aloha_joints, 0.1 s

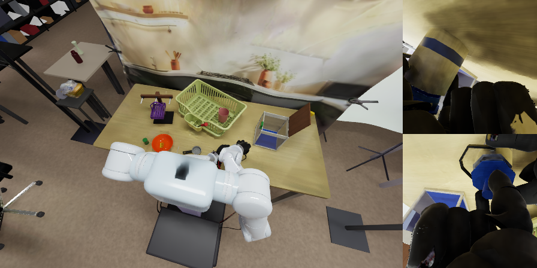R joints -107 -71 67 -126 -110 38 61, 346 -218 106, 22 26 -94, -71 70 2, 13, tips 20 -128 204, 13 -159 187, -4 -126 111, 10 -126 101, 20 -115 89. L joints 71 -85 -11 -69 27 22 31, 344 -213 34, -6 -94 -34, 100 -6 0, 64, tips -13 115 205, 3 191 196, -1 135 104, 16 126 89, 28 121 85. Camera -138 -92 1042, 50 12 -86, 24 -97 0
[1.239, -1.480, -0.194, -1.206, 0.479, 0.388, 0.542, 0.68, -0.013, 0.115, 0.205, 0.003, 0.191, 0.196, -0.001, 0.135, 0.104, 0.016, 0.126, 0.089, 0.028, 0.121, 0.085, -1.875, -1.234, 1.170, -2.204, -1.920, 0.666, 1.056, 0.14, 0.020, -0.128, 0.204, 0.013, -0.159, 0.187, -0.004, -0.126, 0.111, 0.010, -0.126, 0.101, 0.020, -0.115, 0.089]

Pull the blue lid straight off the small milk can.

[1.238, -1.480, -0.194, -1.202, 0.478, 0.389, 0.541, 0.22, -0.013, 0.115, 0.205, 0.003, 0.191, 0.197, -0.001, 0.135, 0.104, 0.016, 0.126, 0.089, 0.028, 0.121, 0.085, -1.869, -1.235, 1.179, -2.229, -1.937, 0.655, 1.081, 0.00, 0.020, -0.129, 0.204, 0.013, -0.159, 0.187, -0.004, -0.126, 0.111, 0.010, -0.126, 0.101, 0.020, -0.115, 0.089]
